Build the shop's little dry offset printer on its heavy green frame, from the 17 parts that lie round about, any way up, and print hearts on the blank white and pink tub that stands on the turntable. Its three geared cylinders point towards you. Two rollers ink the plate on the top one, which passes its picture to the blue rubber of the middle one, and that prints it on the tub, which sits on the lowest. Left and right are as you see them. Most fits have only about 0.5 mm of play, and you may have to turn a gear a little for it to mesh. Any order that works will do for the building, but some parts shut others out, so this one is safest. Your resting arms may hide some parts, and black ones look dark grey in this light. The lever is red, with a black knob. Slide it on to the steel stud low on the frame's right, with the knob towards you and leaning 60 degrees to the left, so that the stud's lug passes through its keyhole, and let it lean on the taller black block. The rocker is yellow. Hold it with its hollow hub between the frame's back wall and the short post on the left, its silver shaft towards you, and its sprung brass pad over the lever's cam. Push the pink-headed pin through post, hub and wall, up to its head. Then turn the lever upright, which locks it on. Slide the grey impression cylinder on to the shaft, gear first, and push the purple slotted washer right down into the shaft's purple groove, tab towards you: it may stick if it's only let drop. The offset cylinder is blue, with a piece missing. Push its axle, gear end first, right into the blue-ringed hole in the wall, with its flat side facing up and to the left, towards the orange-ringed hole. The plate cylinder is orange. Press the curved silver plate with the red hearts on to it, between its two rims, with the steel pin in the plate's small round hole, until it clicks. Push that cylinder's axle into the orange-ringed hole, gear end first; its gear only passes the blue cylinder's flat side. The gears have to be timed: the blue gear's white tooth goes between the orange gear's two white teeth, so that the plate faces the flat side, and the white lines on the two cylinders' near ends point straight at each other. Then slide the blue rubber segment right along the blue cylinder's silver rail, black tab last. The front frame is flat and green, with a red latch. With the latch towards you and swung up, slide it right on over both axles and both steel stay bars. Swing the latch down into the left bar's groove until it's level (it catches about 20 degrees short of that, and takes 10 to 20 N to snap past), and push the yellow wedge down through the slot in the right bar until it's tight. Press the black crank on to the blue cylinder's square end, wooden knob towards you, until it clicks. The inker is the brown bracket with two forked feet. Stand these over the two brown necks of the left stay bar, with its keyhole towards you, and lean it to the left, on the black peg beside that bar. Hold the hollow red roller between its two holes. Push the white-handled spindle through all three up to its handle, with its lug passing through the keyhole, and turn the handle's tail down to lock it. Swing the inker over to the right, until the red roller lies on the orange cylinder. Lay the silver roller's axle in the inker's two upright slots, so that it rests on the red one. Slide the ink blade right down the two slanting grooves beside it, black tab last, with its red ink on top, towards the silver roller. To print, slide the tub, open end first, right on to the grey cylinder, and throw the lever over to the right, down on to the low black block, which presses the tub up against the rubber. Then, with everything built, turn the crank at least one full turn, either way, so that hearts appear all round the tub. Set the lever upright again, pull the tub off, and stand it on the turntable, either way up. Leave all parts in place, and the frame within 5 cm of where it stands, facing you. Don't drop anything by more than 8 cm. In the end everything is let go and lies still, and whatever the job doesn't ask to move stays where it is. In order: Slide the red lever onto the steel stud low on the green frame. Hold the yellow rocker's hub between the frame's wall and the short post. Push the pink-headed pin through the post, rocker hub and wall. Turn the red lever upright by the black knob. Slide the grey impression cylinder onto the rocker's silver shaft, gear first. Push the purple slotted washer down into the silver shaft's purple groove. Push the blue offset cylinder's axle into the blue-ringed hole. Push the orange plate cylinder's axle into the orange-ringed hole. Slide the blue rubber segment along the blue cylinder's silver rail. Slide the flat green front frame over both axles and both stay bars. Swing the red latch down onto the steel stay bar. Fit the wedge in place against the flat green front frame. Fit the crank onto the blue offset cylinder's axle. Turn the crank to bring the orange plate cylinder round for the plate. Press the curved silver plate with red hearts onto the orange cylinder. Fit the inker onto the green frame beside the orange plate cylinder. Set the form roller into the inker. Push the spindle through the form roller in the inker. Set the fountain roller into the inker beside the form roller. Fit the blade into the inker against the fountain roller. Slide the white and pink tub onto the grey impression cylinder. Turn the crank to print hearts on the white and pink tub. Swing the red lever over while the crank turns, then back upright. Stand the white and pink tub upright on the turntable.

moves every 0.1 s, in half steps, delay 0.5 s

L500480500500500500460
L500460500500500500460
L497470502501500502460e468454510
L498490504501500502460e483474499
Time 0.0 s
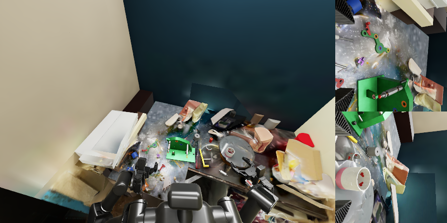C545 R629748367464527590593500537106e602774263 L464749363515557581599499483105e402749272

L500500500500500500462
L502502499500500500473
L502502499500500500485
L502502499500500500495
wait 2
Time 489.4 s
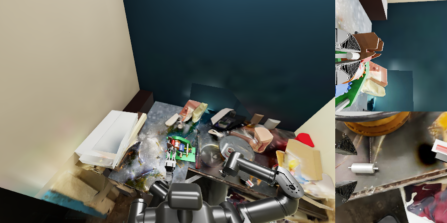C545 R616782354516596521444526422047e645683293 L509749389514500599599501486027e456779261

hold
hold
hold
hold
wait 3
R504510502500502500500
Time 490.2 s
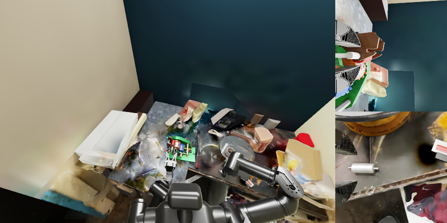C545 R616782354516596521444526422047e645683293 L509749389513500599599501487034e456779261

R507520503
R508524502500504500500
R507524500
R504514500e494488506
R503512501e494486506
R507512503
R507516503
R505516501
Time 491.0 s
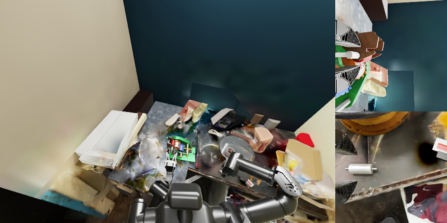C545 R617786355517596521442527423047e645684294 L509749389514500599599501486034e456779261

R505512501
R507510503
R505510504
R503510501
R503510501
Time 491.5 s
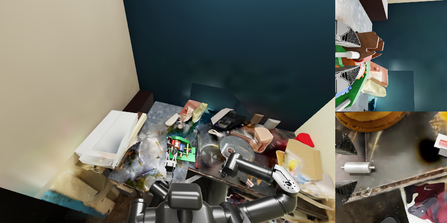C545 R617789355516596521442526423047e644683295 L509749389514500599599501486034e456779261

R504510502
R504510502
R505510501
R507508503499502498500
R504508502
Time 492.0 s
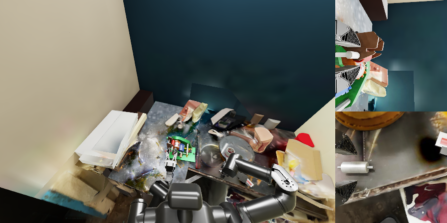C545 R618792356516596521442526423047e644684296 L509749389514500599599501486034e456779261

R503508505e502510503
R502508503e504514500
R501508502
R501504502
hold
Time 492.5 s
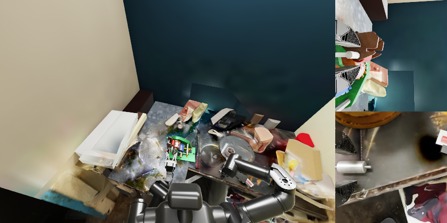C545 R619794356517596520442526423047e643684297 L509749389514500599599501486034e456779261

hold
hold
hold
hold
hold
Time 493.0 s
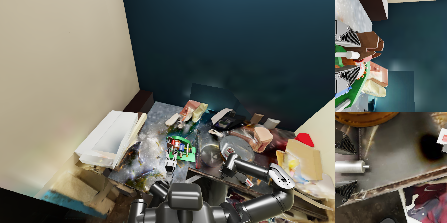C545 R619796356517597520442526423047e644686298 L509749389514500599599501486034e456779261

R501500502500500500460
R500500500500500500460
R500500500500500500463
R499500498500500500477
R499500498500500500477
R499500498500500500477
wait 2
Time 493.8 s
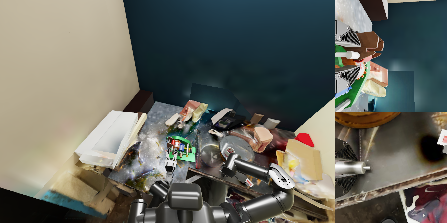C545 R619796357517596520442527423023e644686298 L509749389514500599599501486034e456779261

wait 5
L498500489
L497502476
L496504470e457494491
L497504476e452494501
L493506481498504501500
L489514481498506501500
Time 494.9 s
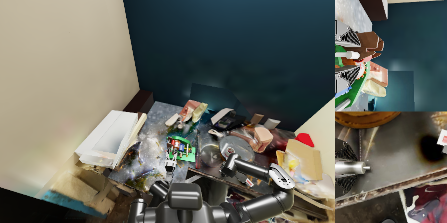C545 R619796357517596520442527423023e644686298 L509748388513500599599501487034e454779261

L484520481497506502500
L484524481494506501500e456486484
L484520481496506500500e454484486
L483518482497506502500
L487516487497506502500
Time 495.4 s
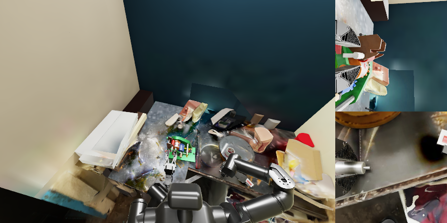C545 R619796357517596520442527423023e644686298 L507750383515501599599501485034e447777258

L482516490497506502500
L478516490496508500500
L473518490496508500500
L473516490496508500500
L473518490494508501500
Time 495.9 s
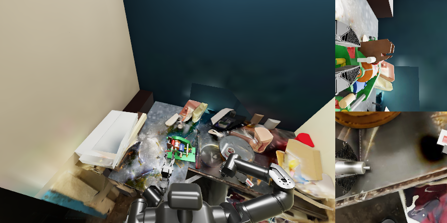C545 R619796357517596520442527423023e644686298 L504754378520505598598501480034e438774253

L473516490494508501500
L474516492496508500500
L478512494497506502500
L477508500497508502500
L475502505496512500500
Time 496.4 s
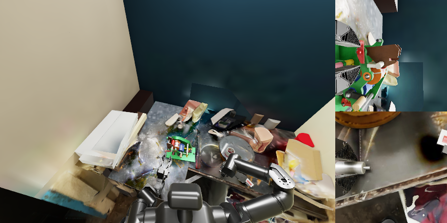C545 R619796357517596520442527423023e644686298 L498758376528509596596500472034e430769249

L468498510496510500500
L467498511496510500500
L468498510497510499500e460474507
L467500511498510501500e461474509
L476502507497506502500
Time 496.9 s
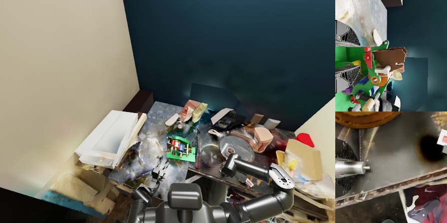C545 R619796357517596520442527423023e644686298 L493760375536512592593498464034e423765246

L469476535496514498500
L462450562495526496500
L458456555503514501500
L477480523
hold
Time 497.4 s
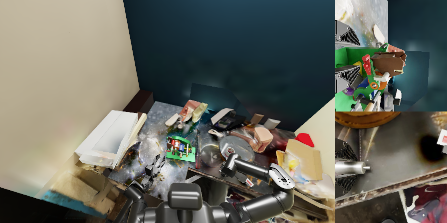C545 R619796357517596520442527423023e644686298 L487759377544515589590497456034e416760249

hold
hold
hold
hold
hold
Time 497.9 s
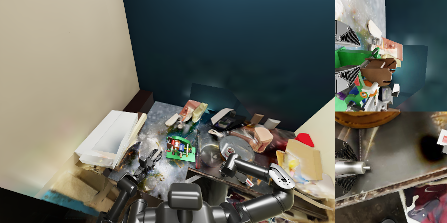C545 R619796357517596520442527423023e644686297 L482753385555515583584494446034e411758257

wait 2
R500480500
R500458500
R484446484
R467442464
R445430482
R430418512
R428412536e432388543
R430414542e423390539
R465446530
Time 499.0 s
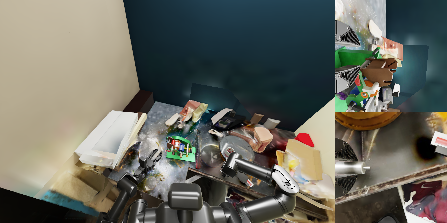C545 R616787351517597519441525423023e642681296 L482753385555515582584494446034e411758257

R491480517
R502498503
hold
hold
hold
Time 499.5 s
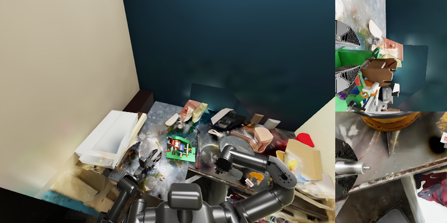C545 R599768355517596520442526423023e633665301 L482753385555515582584494446034e411758257

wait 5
R496496509501502502490e499500503
R483486534508504502490e491498512
R461474567516508504490e480494528
R436460599524512509490e467494543
R411448623529514513490e457496556
R384436634531518517490e447502567
R359428635529524522490e437510577
R339424629526528531490e430522581
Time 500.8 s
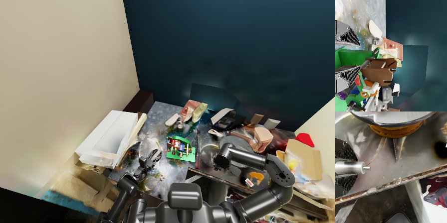C545 R596765362517595525439530427023e629663306 L482753385555515582584494446034e411758257

R327426613520532537490e425534582
R325430588510536540490e422544579
R329442560498540543490e419556574
R343454533484542544490e419564567
R363470509470540544490e423570558
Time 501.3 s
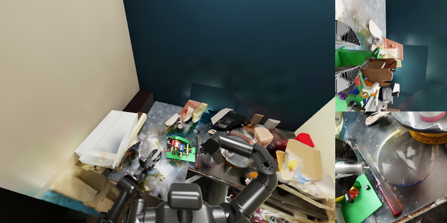C545 R565748395508588547420534450023e615665321 L482753385555515582584494446034e411758257

R385484492459538541490e430570547
R408498478454534537490e437568535
R428506469453528530490e448564526
R448508468456522524490e457554518
R463508473465514519490e469540511
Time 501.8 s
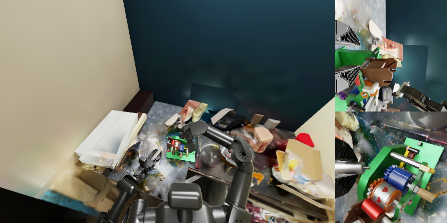C545 R525733408494591541401500484023e597677337 L482753385555515582584494446034e411758257

R478506483478508511490e482524506
R491504493491504505490e492512502
R496500498
hold
hold
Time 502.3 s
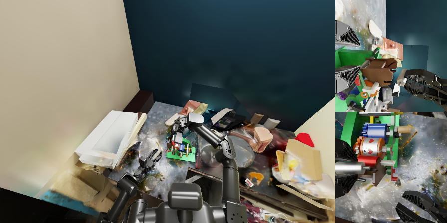C545 R509733401477597508404476512023e584690344 L482753385555515582584494446034e411758257

hold
R503500501496502500490
R507500503491504501490
R502504503494502501490
R498508501e501484497
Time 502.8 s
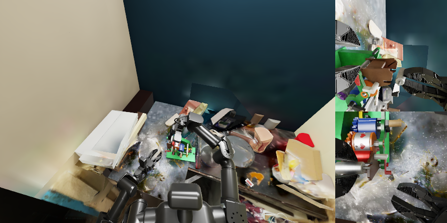C545 R507733400475597505404474514023e582692345 L482753385555515582584494446034e411758257

R499510498e505478497
R509510504
R505510501
R502510499
R503510501
R503512501e502490499
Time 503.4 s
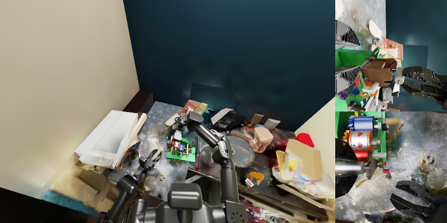C545 R507734400473596501405474517023e581692345 L482753385555515582584494446034e411758257

R500512500e501488497
R505510501
R503508501
R503508501
R503508501
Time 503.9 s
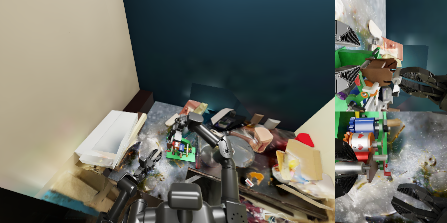C545 R507737400473596501405473517023e582691345 L482753385555515582584494446034e411758257

R503508501
R502508499
R502508499
R503510501e501492497
R503510501e499490498
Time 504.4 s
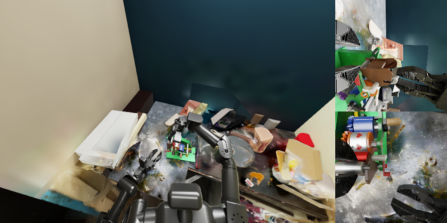C545 R508738401474597502405474516023e582690344 L482753385555515582584494446034e411758257

R504506502
R503506501
R500508500
R500510500
R503512501
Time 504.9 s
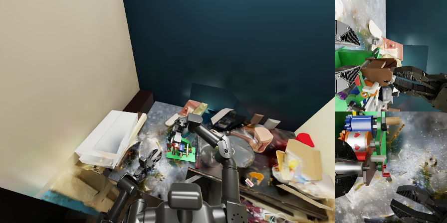C545 R508740400474597502405474517023e582689344 L482753385555515582584494446034e411758257

R503510501
R502508499
R500508500
R503508501
R503508501
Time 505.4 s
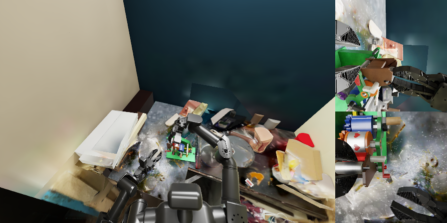C545 R508742401474597502405474516023e583689344 L482753385555515582584494446034e411758257

R502508499
R500500500
hold
hold
hold
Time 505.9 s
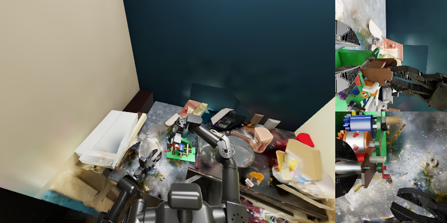C545 R508743401474596502405474516023e583690344 L482753385555515582584494446034e411758257

hold
R500502500500500500522
R500502500500500500522
R500500500500500500519
R500500500500500500508
